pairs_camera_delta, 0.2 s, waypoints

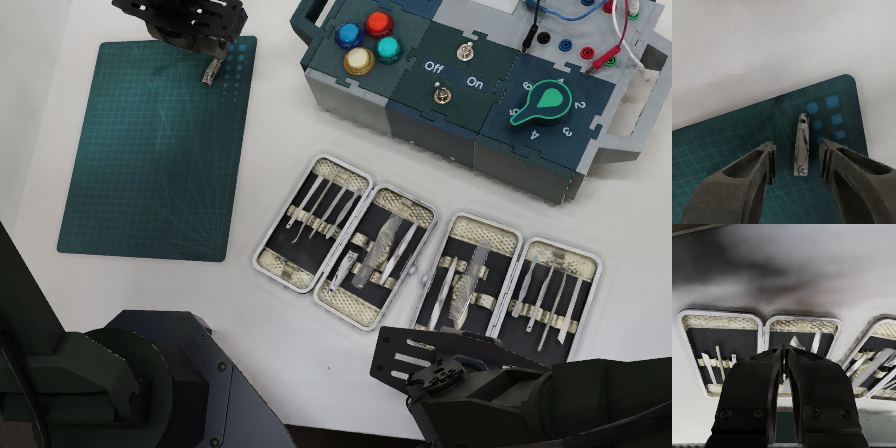R 125 121 640, 19 -1 98, -96 -23 19, 0. L -158 -215 821, 18 27 95, 91 33 -27, 28. Camera 712, -18 -29 -94

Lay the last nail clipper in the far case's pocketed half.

R: rotation rx=+0.0 ry=+0.1 rz=-0.1 | L: position x=+3 y=+17 z=+10 rotation rx=-1.5 ry=+0.2 rz=+0.8 grip=+1
